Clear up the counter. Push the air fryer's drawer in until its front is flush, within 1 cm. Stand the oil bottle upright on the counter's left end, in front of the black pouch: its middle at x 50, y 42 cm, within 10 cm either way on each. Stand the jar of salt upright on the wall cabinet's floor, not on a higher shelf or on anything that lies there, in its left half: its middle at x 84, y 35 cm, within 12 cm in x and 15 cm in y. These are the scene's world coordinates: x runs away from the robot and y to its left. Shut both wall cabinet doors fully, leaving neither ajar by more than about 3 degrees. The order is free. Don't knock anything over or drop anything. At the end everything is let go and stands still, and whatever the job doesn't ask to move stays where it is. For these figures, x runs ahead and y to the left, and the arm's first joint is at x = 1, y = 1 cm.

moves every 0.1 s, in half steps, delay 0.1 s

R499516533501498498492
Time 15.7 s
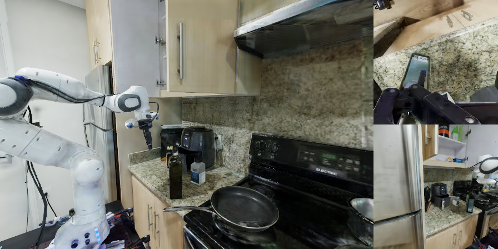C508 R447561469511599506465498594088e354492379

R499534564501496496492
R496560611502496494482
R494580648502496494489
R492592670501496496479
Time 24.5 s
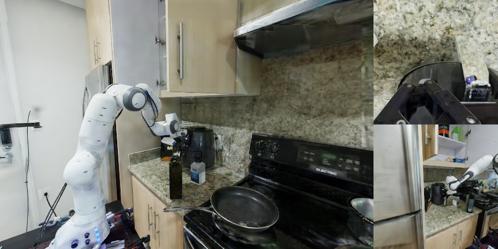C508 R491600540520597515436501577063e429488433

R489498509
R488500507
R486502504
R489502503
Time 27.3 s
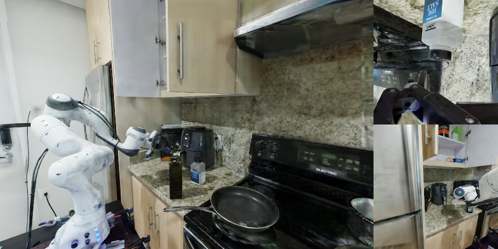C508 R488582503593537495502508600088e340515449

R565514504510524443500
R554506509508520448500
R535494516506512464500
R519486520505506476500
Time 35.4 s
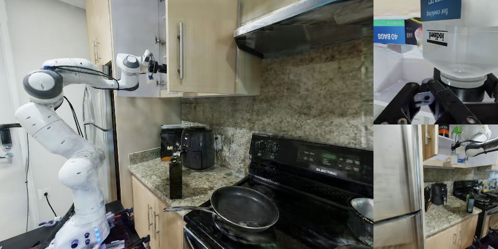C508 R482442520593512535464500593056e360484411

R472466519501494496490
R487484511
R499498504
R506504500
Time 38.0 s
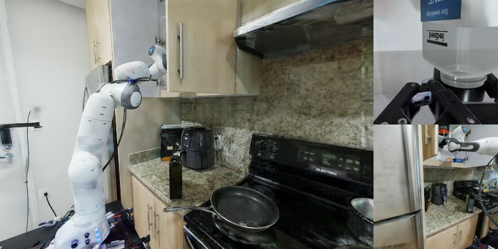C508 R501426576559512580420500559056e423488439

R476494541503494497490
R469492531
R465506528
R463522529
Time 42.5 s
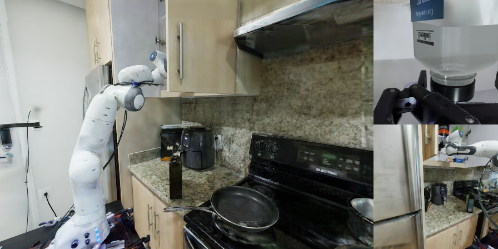C508 R498430581557510582418499557088e423488440

hold
R483496470
R467494441
R437496399
R410508367494502500500
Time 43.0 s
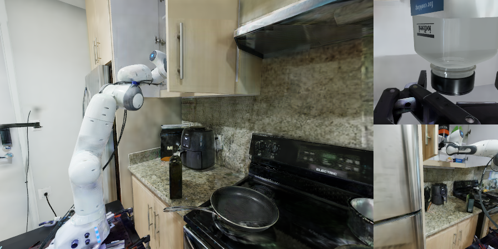C508 R496426577555507583417497555088e418485436

R377546366488506499500
R356586377484512500500
R346620389484514500500
R356634389485518500500
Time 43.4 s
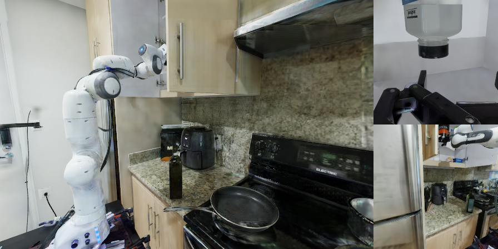C508 R475426565552507585415498552088e397478422

R366636386489518501500
R372632385491518502500
R371628387495516503500
R371624389497516503500
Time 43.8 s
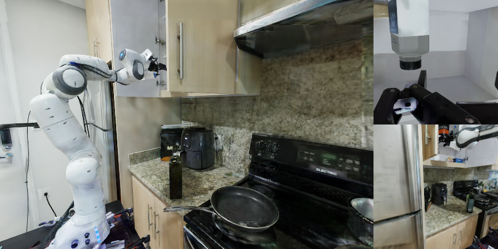C508 R452438555555510583416501555088e372480408

R370622391498516506500
R372620392498516506500
R374622394498516506500
R375624399496516505500
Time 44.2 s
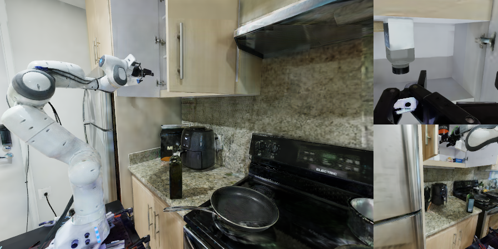C508 R429449544555510583417501556088e353489395

R376626401495516505500
R380626402495516505500
R383624405496518505500
R387622406496518505500
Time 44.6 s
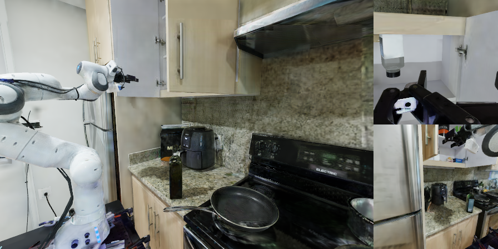C508 R404461533556511582417502556088e340504381

R388616425498518506500
R392610441498518506500
R403592483499518504500
R415574522499518504500e438584535
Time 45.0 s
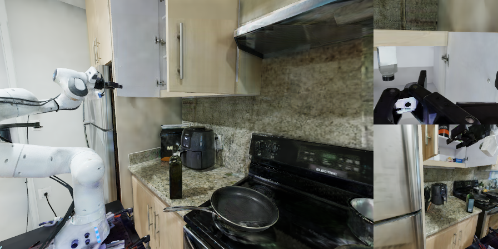C508 R380472525557512581418502557088e332519372

R430556564499516504500
R441538594498516506500
R479528581498516506500
R511524559496516505500
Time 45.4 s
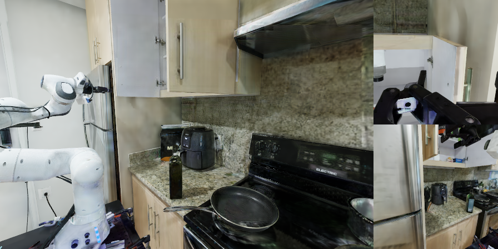C508 R364476533558511581419502558088e326526376

R532526536496514507500
R538530521495512509500
R536534514493510509500
R536536514493508509500
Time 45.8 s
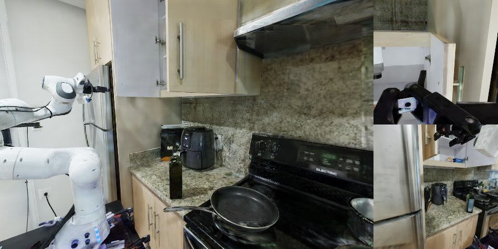C508 R364475536560511579420501560088e324526381

R530530512496508507500
R523520513497506503500
R513512506
R504504501
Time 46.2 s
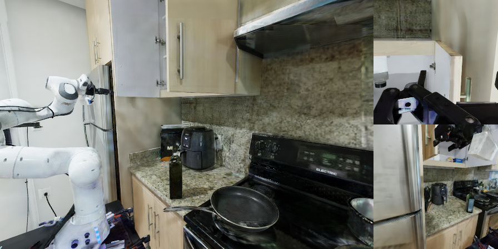C508 R368479538562514577422500563088e323526383

R497500497
R495496495
R495496495
R497498495
R498498493
R500500494
R500500494
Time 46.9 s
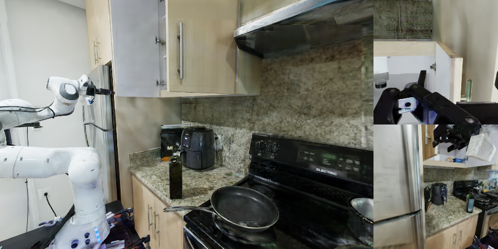C508 R367479538562514577422500563088e323526384

R502498494
R503498497
R503498497
R505500497
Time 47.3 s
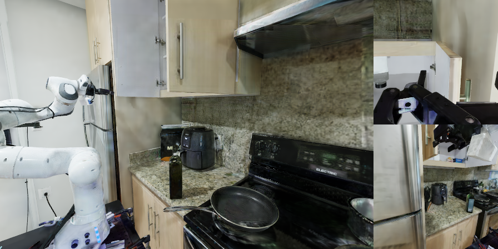C508 R367479537562514577422500563088e323526383

R503500497
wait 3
R525502522
R546502544
R568498562
R579496580
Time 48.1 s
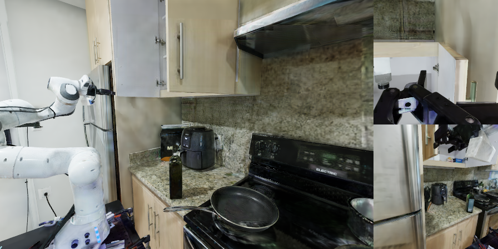C508 R372479539564514576424500565088e323525386

R572496568
R562498546499492498500
R545498519499492498500
R534498499497490497500
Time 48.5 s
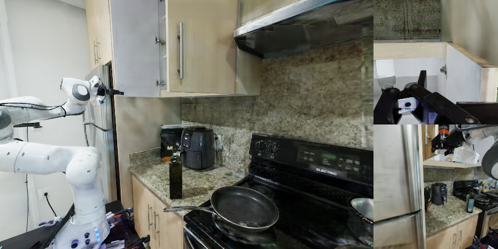C508 R384479544565514575425498566088e324521391

R531496486497492495500
R533496478497492495500
R545498471497494495500
R556498464497496495500
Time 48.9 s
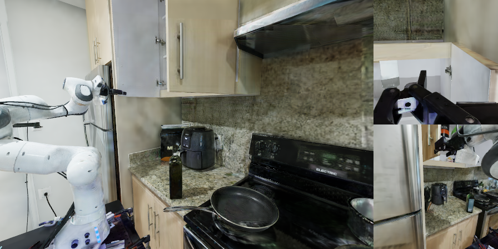C508 R389479541565514575425498566088e325519389

R578498451497500495500
R598498438497502495500
R629498430498506493500
R652498424498508493500
